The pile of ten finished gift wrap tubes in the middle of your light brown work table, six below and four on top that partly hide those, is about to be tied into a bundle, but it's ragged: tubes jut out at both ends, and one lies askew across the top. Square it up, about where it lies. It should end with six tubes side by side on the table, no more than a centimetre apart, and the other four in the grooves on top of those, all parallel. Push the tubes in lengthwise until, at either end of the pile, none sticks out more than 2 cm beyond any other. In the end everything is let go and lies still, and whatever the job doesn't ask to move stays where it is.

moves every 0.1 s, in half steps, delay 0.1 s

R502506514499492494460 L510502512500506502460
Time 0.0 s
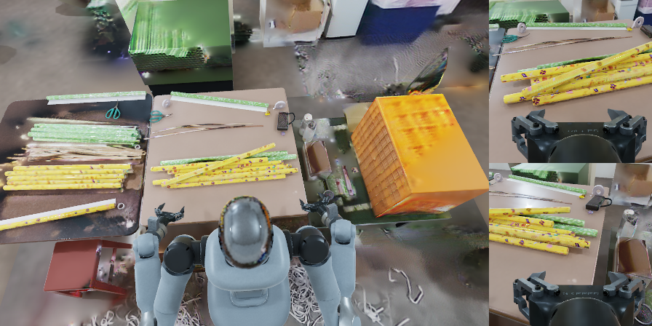C563 R579818368473559576594500533102e583777223 L407820358515558580598499482102e419769210

R501514529500484488460 L520504526499510504460
R500522545499476482460 L531506542499516506460
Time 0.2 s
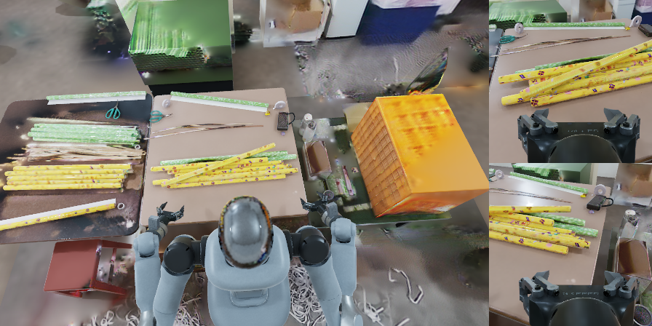C563 R579819370472560575593497536082e587777225 L409820359517559579598500479081e416770212

R501526555498472477460e617490573 L538508553497522508476e397498553
R502526561498468475460e623480586 L541508558497524508488e383490565
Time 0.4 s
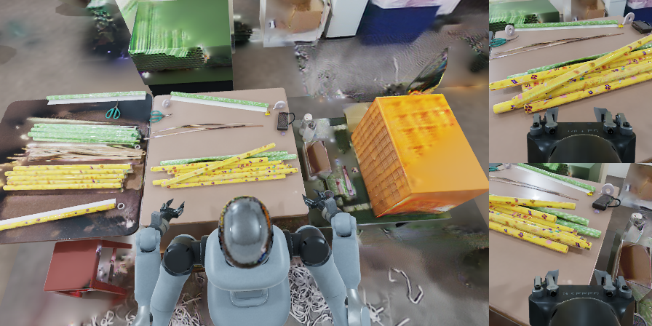C563 R579822375470563572589491545054e596778231 L412820364521560578596502473056e409771216

R502530559498468475472 L541510554497524508500
R504530560498468475487 L541510554497522508500
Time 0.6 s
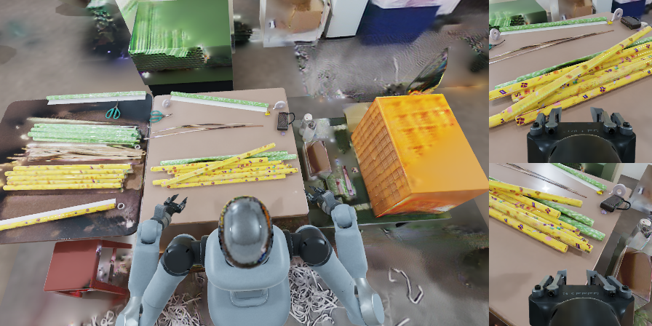C563 R580824381468566568582483554028e608776240 L417821370526561575593504464049e397771223

R502528561498468475500 L539510555499522508500
R504528562499470473500 L539510557499524508500e404474595
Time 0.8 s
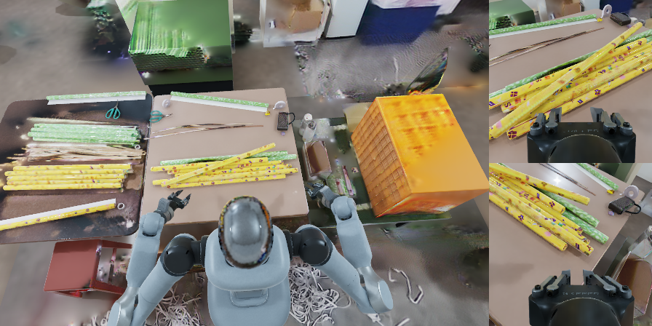C563 R580827387467569564574477564020e617774250 L422822376530562572590507457049e389772232

R504530560499470473500e575452606 L537512555497522508500e401458605
R504530560498468475500e568444611 L535512555496522510500
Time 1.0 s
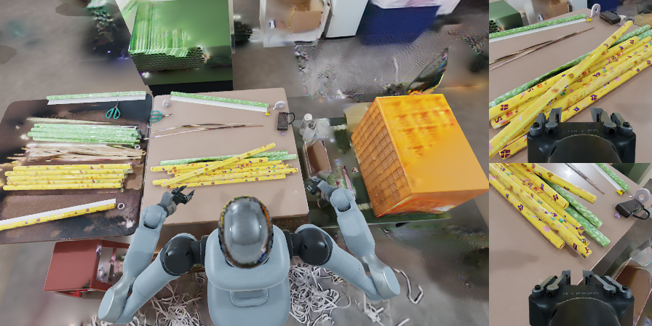C563 R580830393467572560564470571020e625770261 L426822382535564569586508449049e380769242

R508530560498468475500 L539512555496522510500
R510530559499470473500 L537510557498522510500e437454619
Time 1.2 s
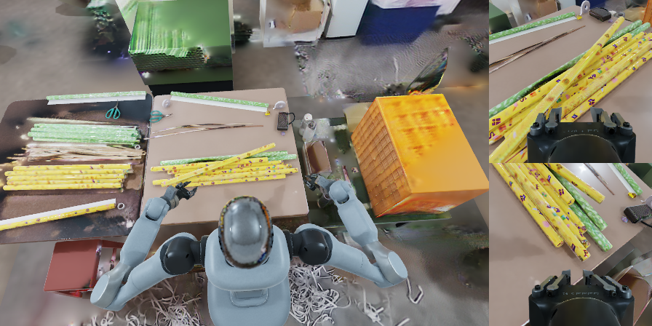C563 R580833400466576556552465578020e632765272 L431823387538566565581510442049e372766253

R508528558499470473500 L537510557499522508500e444444622
R506522550498470475500 L531514556496522510500
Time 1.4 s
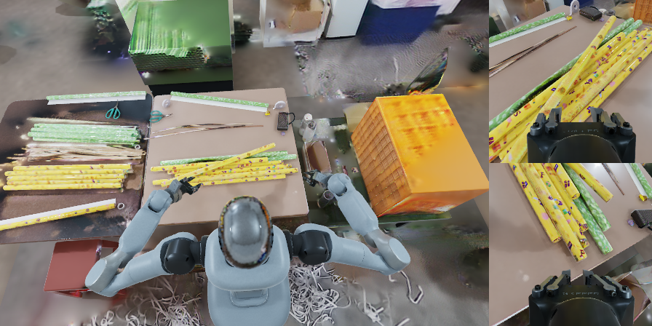C563 R580836405467579552539461584020e635762283 L436824393542567561575512435049e366762265

R506518546500470476500 L533514556496522510500
R502520545500472478500 L535510559496522510500
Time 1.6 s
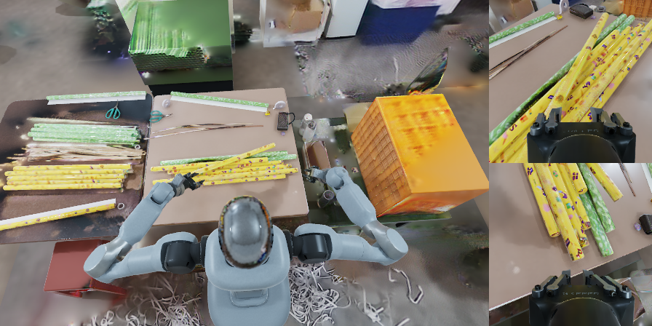C563 R581838410470582548525459587020e635763291 L439825399545569557569514429049e364761276

R498522546499476480500 L536508559497522508500e517532592
R496526556499480484500 L535508559499526508500e516520594
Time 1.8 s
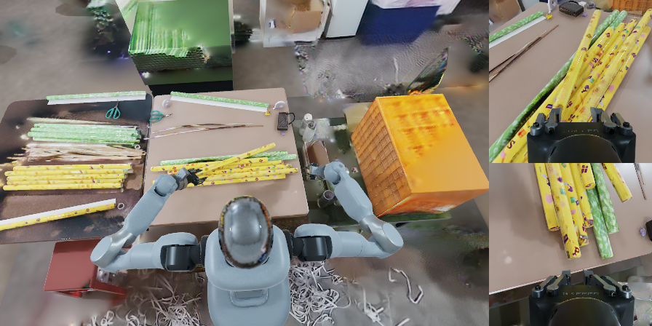C563 R582841414472585545513457589020e633766297 L444826404547571552562515423049e365766286

R495532562498480486500 L531510554496530510500
R495530552500484488500 L529514554497522508500
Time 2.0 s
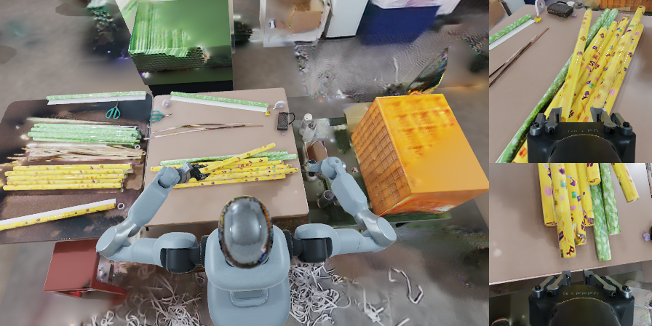C563 R581844420474587542503457590020e630770304 L448827409550573546552516416049e367768295

R496524536500488490500 L526514551499512506500
R496516522499490492500 L519514532497506504500
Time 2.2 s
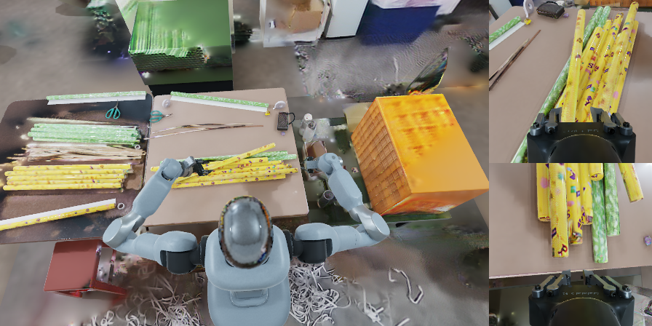C563 R581847425476588541496457590020e627773309 L451828415552575542546517413049e370770304

R498506512499496496500 L516510527500506502500
R500502502 L512512524499506504500e510496536
